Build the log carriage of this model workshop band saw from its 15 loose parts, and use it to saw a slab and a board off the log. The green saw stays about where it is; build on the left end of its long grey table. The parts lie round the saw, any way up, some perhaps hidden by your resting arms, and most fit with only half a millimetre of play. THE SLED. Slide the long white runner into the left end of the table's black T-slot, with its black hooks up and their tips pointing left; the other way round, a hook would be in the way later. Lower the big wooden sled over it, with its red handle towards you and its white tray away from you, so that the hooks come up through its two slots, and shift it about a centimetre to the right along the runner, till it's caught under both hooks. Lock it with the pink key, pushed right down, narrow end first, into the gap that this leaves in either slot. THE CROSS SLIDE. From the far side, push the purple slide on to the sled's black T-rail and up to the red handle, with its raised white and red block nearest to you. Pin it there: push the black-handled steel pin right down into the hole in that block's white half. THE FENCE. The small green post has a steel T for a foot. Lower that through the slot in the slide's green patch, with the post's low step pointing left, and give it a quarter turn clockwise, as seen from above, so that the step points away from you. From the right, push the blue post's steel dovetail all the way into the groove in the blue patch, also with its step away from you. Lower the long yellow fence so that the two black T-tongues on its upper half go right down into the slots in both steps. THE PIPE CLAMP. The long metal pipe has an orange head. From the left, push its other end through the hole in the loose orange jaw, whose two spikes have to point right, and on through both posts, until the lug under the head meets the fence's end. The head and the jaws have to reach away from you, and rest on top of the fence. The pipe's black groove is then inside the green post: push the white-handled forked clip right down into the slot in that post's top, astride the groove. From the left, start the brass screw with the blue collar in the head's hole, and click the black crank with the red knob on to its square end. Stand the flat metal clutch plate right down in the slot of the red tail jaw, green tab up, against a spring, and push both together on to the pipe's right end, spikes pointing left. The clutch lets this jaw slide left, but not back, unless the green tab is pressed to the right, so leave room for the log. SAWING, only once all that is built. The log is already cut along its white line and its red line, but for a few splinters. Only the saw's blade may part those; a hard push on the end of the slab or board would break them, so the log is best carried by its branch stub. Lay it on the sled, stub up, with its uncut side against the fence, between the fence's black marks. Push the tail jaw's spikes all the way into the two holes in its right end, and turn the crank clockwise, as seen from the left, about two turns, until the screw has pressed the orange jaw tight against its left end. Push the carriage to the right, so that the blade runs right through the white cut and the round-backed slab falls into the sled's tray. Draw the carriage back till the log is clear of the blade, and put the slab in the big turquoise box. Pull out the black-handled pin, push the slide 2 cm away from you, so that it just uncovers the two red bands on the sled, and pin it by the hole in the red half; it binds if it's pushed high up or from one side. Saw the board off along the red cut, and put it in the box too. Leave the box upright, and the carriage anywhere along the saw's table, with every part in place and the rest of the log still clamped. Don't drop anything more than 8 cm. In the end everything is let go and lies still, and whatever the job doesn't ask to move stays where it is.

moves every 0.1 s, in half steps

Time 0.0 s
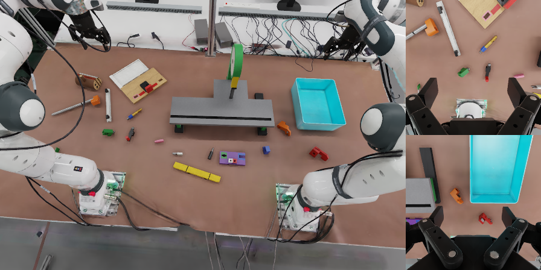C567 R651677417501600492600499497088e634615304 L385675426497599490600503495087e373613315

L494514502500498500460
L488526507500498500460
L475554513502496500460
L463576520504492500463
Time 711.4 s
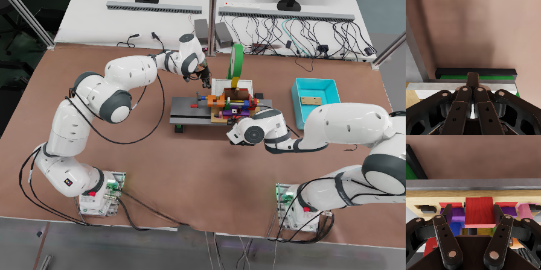C567 R552741376500579561400498503064e621612286 L516748434533595499503500600001e417651349

R548498506 L546498508
R546500506 L546498508
R538500506 L538498508
R538500508 L539498510
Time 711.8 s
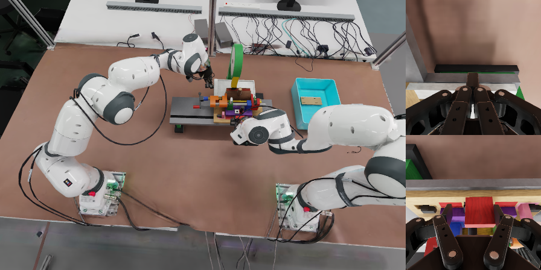C567 R555741375500579561400498502064e622612284 L519748433532595498503501600001e419654349

R538500508 L541498510
R540500508 L541498510
R542500508 L545498510
R544500508 L546498508
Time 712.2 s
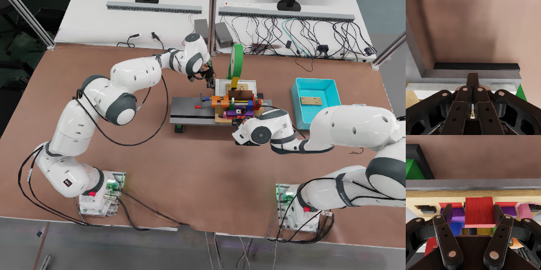C567 R557741375499579561400498502064e623612283 L521748433532595498503501600001e420656350

R542500508 L542496508
R536498508 L536496508
R530498508 L530496508
R524498509 L524498507
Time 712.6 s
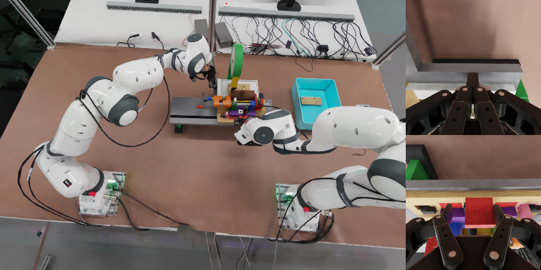C567 R560741375500579561400498503064e623612282 L524748434532595499503501600001e422658350

R520498509 L520498507
R518498509 L518498507
R516498507 L516498507
R514498507 L514498507
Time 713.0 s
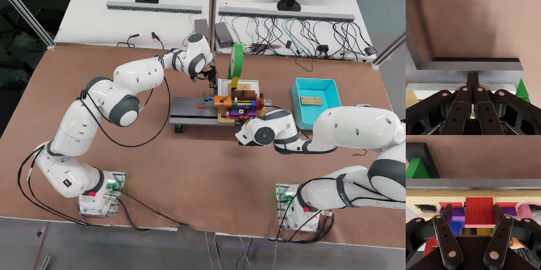C567 R561741376500579561400499502064e624612282 L525748434532595499503500600001e422659350

R512498507 L512498507
R510498505 L510498507
R508498506 L510498507
R508498506 L510498507
R508498506 L510498507
R508498506 L510498507
R508498506 L510498507
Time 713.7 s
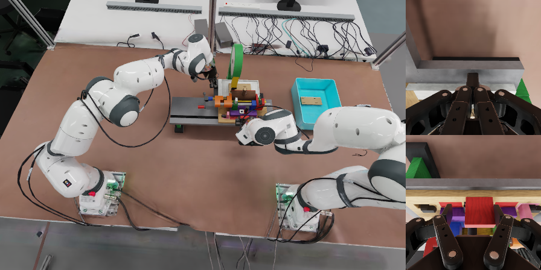C567 R561741376500579561400499502064e624612282 L525748434532595499503500600001e422659350

R506498506 L508498508
R504498506 L506498508
R502498504 L504498506
L500498506
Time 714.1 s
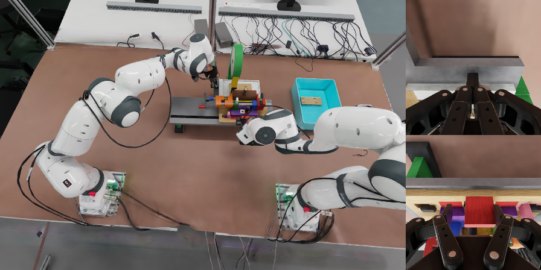C567 R562741376501579562400499502064e624612282 L526748434532595499503500600001e423661350

L500498506
L500498506
L500498506
L500498506
L500498506
L500498506
L500498506
L500498506
L500498504
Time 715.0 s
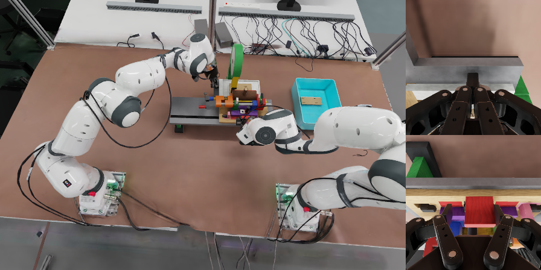C567 R562741376501579562400499502064e624612282 L526748434531595499503500600001e423661350

L498498504
hold
hold
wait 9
R494500500 L496492498500500510500
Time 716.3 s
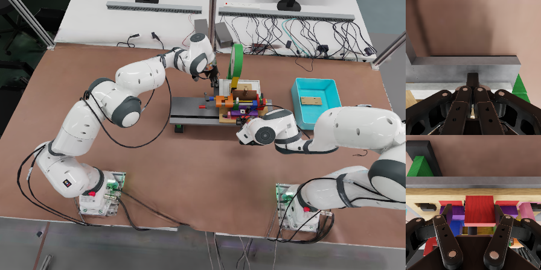C567 R563741376502578562400500503064e624612281 L527747435532595500503499600001e423662350

R490500499 L494482498501500518500
R488502499 L492474496499500528500
R486502497 L494470498499502530500
R482504495 L514480503501502516500
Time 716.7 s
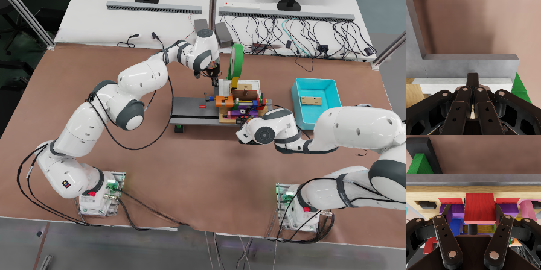C567 R563740377502578563400500504064e624612281 L526742433521598500503499600001e426666350

R480506493 L536494508500500500500
R480508491 L548508508500500490500
R479510489496496502500 L550512505497500486500
R479512487494496502500 L554506501495500482500
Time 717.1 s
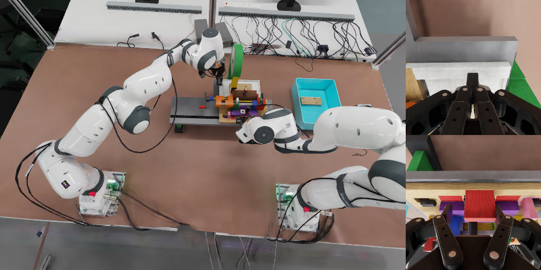C567 R563739378503577563400501504064e624612281 L533742434523597502503497600001e429676351

R479512487494496502500 L558500497495500478500e509588512
R479512485494496502500 L542498496493500482500
R479512485494496502500 L522498499496502490500
R479512485494496502500 L506510500496504496500
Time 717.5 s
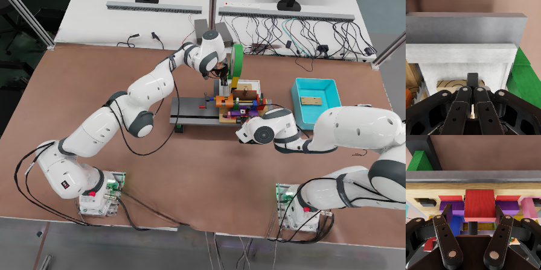C567 R563739378503577564400501504064e624612281 L539742434531595502502497600001e430684351

R479512485494496502500 L500518498496504498500
R479512485494496502500 L496528498494502498500
R479512485494496502500 L494536498494502498500
R475512487494496502500 L490526499494502498500
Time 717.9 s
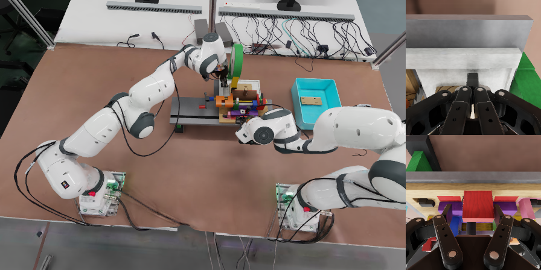C567 R562739377502577563400500503064e624612281 L539746434530595502502497600001e431687351

R475512489494498502500 L486514501
R476512493 L484502503
R476510497 L478502503e484414501
R478510499 L476502497496504498500
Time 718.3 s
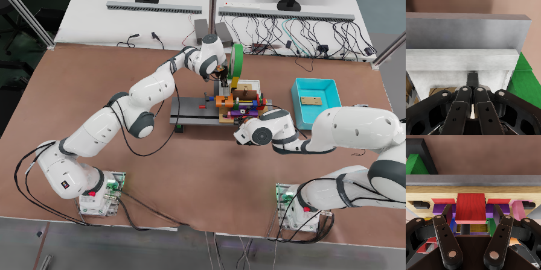C567 R559740376501578563400500502064e623612282 L540747436532595504500496600001e430685351

R480510501 L471502489492506502500
R480510501 L467502486494508506500
R482508501 L465502488494508508500e488450501
R478508501 L463502488494508508500
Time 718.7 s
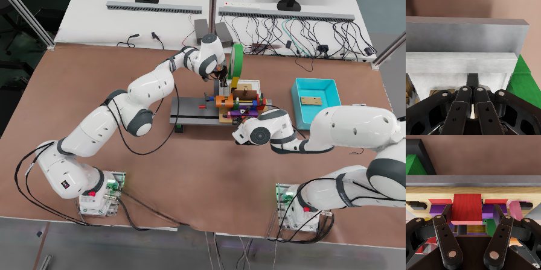C567 R558740377502578563400500503064e623612283 L539747436531595503500496600001e430681351

R472506499 L461504488494508508500
R466506500 L457504488493506510500
R460506500 L455504488493506512500
R454506500 L451504486493506512500
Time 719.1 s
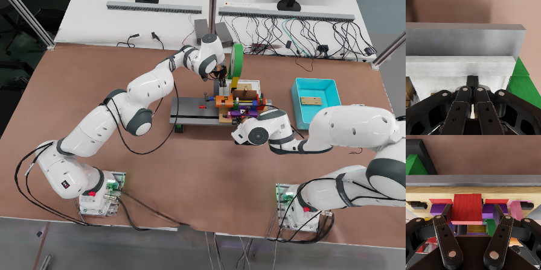C567 R558740377503578563400501504064e622612284 L538747436530595504501496600001e430680351

R448506501496496504500 L449504487493506514500e488456501
R444506499496494504500 L443504487493506516500
R440506499496494504500 L439504487493506518500
R438506499496496504500 L437506489493504518500
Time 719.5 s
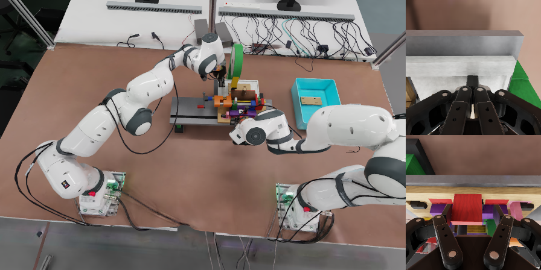C567 R555740377504577563400502504064e621612285 L535747436526596504502496600001e430679351

R436506499496496504500 L435506489493504518500
R434506499496496506500 L431506491493502518500
R430504499496496506500 L429506492493502520500
R428504500494496506500 L425506492493502522500
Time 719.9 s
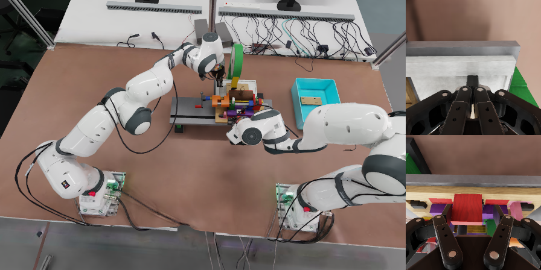C567 R552740377504577563400502503064e620613287 L532747436522598503502496600001e429678351

R426504500494498506500 L425506492493502522500
R426504500496496506500 L425506492493502522500
R426506500496496504500 L425506492493500522500
R426506498496496506500 L425506490495500524500
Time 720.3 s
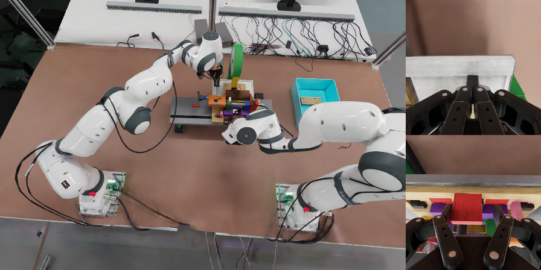C567 R547740377504577563400502504064e618613289 L527747436516599503503497600001e429677351

R426506498496496506500 L423508490495500524500
R426506498496496506500 L423508490495500524500
R424506498494498506500 L423508488493500524500
R424506498494498506500 L421508488493500524500
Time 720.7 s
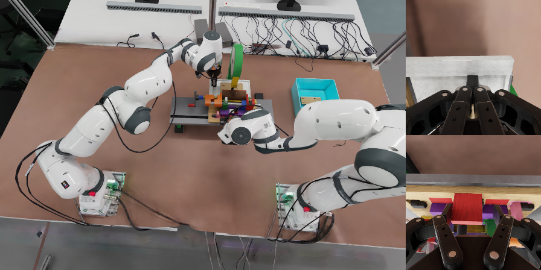C567 R542740377504577563400502504064e616614292 L522747436509600504504496600001e429675351

R424506498494498506500 L421508490493500524500
R424506498496496506500 L421508490493500522500
R424506498496496506500 L421508488493498522500
R424506498496496506500 L421508488493498518500
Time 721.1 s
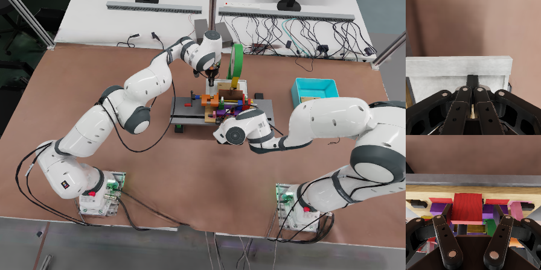C567 R538740377505577563400503504064e614615295 L517747437503600504504496600001e428674351

R422506498494496508500 L421508486493500516500
R422506498494496508500 L421506486493500512500
R422506498494496508500 L421506486495500510500
R422506498496496506500 L421506486494502508500
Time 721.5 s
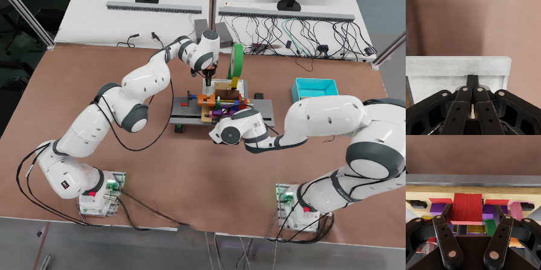C567 R533740378504577563400502504064e612616297 L512748437501600504502496600001e427669350

R422506498496496506500 L419506484494502508500
R420506498496498506500 L419506482492504508500
R420506498494498508500 L419506482492504508500
R422506498494498508500 L419506482492506506500
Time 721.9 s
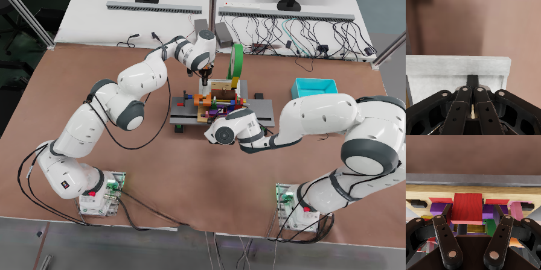C567 R528740378504577563400503504064e610617300 L507747438499600504501496600001e425662349

R422506498494498508500 L421506482492506506500
R424506498494496506500 L421506482492506506500
R424508498494496506500 L421506482492506506500
R424508498496496506500 L423506482492508504500
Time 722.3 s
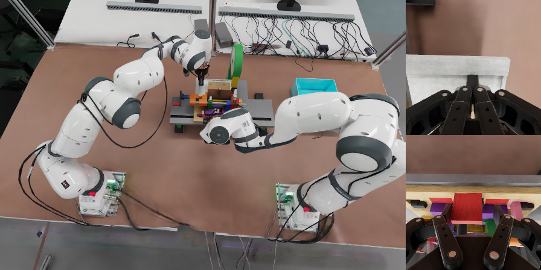C567 R522740378504577563400502504064e607618302 L502748438499600504500496600001e423657348

R424508498496496506500 L423506480492508504500
R424508498494496506500 L423506480492508504500
R424508498494498506500 L423506478492506504500
R426508498494498506500 L423506478494506504500
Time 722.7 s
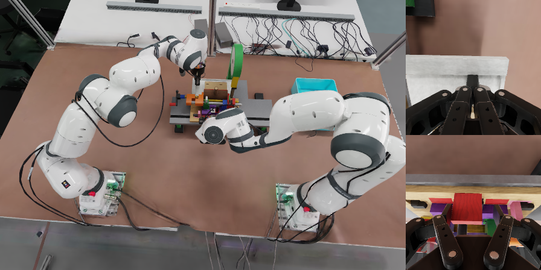C567 R517740378504577563400502504064e605620305 L497748438499600504501496600001e421653347

R426508498494496506500 L423506478494506504500
R426508498494496506500 L423506476494506504500
R424508498494496506500 L423506476492508504500
R424508498496496506500 L423506476492508504500
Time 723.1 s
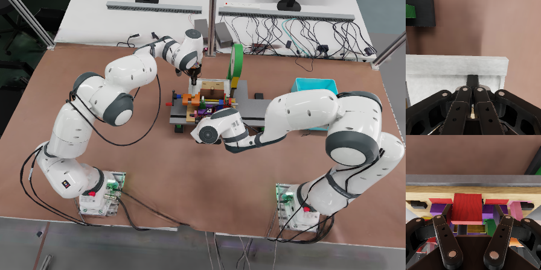C567 R512740378504577563400502504064e602622307 L492748439499600504500496600001e419650346

R426508498496496504500 L423506476492508504500
R436508499496496504500 L433506475492506504500
R438508499494496504500 L437506475494506504500
R442508499494496506500 L439506475494506504500
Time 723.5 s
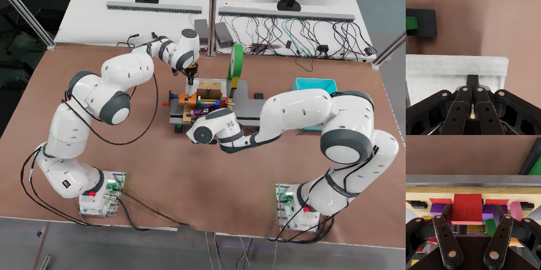C567 R508740378504577563400502504064e600623309 L488748439498600504500496600001e417647346

R442508499494496506500 L441506475494508502500
R446506499494494504500 L445506477494508504500
R446508499494494504500 L443506477492508504500
R444508499494494504500 L443506477492508504500
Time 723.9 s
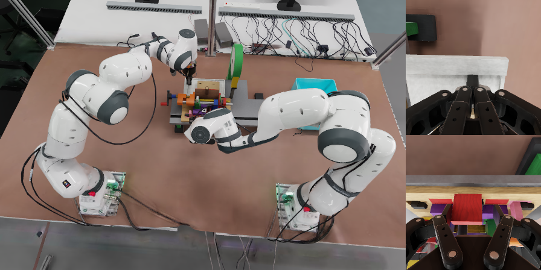C567 R506740378504577563400502505064e599624310 L485748439498600504501496600001e416645345

R444508499494494504500 L441506477492508502500
R448508499494494504500 L445506477494506502500
R452508498494494504500 L451506474494506502500
R458508498494494504500 L455506474494506502500
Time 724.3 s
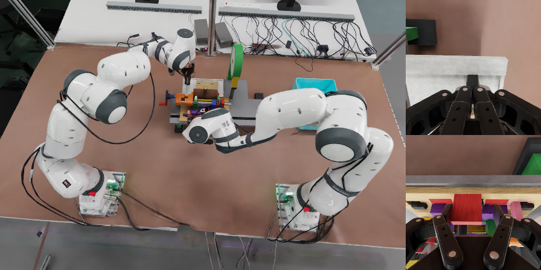C567 R504740378504577563400501505064e598625310 L483748439499600504501496600001e415644345

R460506498494494504500 L459506474492506504500
R462506498494494504500 L461506474492508504500
R462506498494494504500 L461506474492508504500
R462506498494494504500 L461506474492508504500
R462506498494494504500 L461506474492506504500
R462506498494494504500 L461506474492506504500
R462506498494494504500 L461506474492506504500
R462506498494494504500 L461506474492506504500
R462506498494494504500 L461506474492506504500
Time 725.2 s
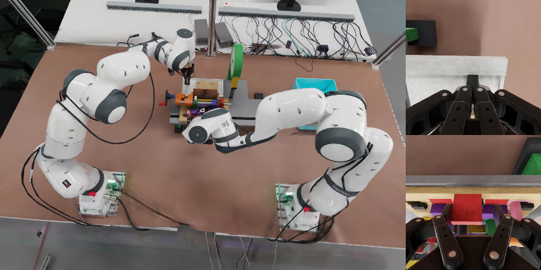C567 R503740378504577563400501505064e598625311 L483748439499600504501496600001e415644345

R464506498494494504500 L461506474492506504500
R466508500496494502500 L465506476494504504500
R474508499496496502500 L475506479494502502500
R480508499 L481506483
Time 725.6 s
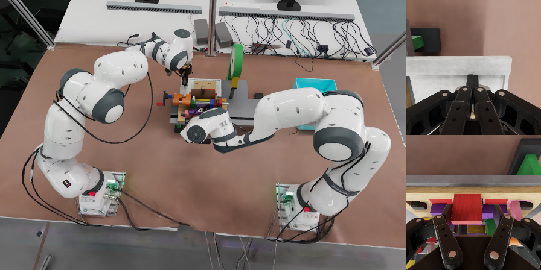C567 R501740378503578563400500504064e597626311 L480747438498600503503498600001e413642344

R484508499 L485506487
R486508501 L487506487
R486508501 L489506489
R486508501 L489506489
R488508501 L489506489
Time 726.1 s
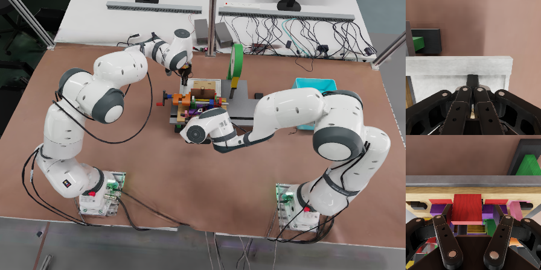C567 R500740378502578563400500503064e597626312 L479748437498600502503498600001e413642344

R488508501 L489506489
R490508499 L491506488
R492506498 L493504488
R492506498 L493504488
R492506498 L493504488
R494506498 L493504488
R494506498 L496504490
R494506498 L496504490
R494506498 L496504490
R494506498 L496504490
R494506498 L496504490
R494506498 L496504490
R494506500 L496504490
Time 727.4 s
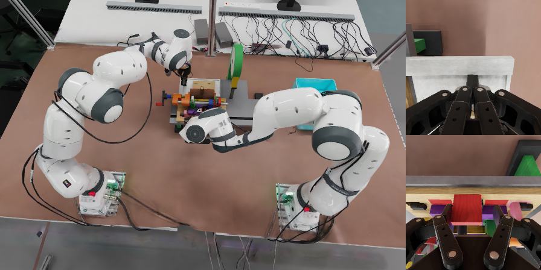C567 R500740378502578563400500503064e596627312 L479748437497600502503498600001e413642344

R494506500 L496504492
R496504500 L498504492
R496504500 L498504494
R498504500 L500504494
R498504500 L500504496
R498504500 L500504496
R502504500 L500494498
R508504500 L502482498
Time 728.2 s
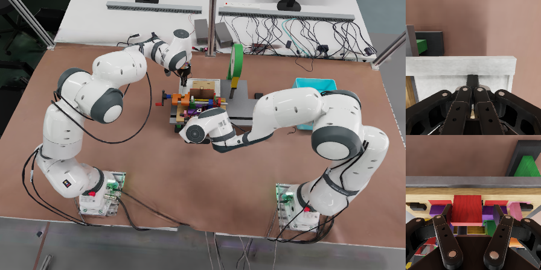C567 R499740378502578562400500503064e596627312 L478748436497600501503499600001e413641344

R514504499 L502470498
R518504499 L504460502
R520496491 L506454506
R519488485 L509450512
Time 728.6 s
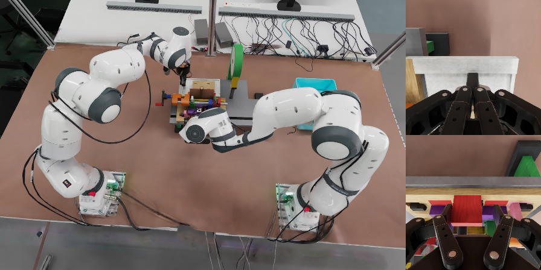C567 R499741378502578562400500503064e596627312 L477744435496600499503501600001e412640343

R519474475 L515448521
R518460465 L519446529506500498500
R520448459 L522442539506502498500
R520440457 L520436545506502498500
